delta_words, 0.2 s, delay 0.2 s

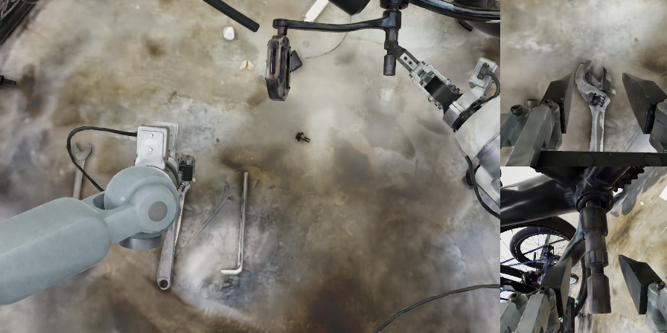R 224 1058 416, -62 19 76, 42 90 12, 44. L -133 1215 284, 3 91 42, 100 1 -8, 43. Camera 1332, 0 98 21, 100 0 0

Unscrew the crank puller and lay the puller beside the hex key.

R left 9 down 3 away 9 tipaway 0 close 1 L right 0 open 1
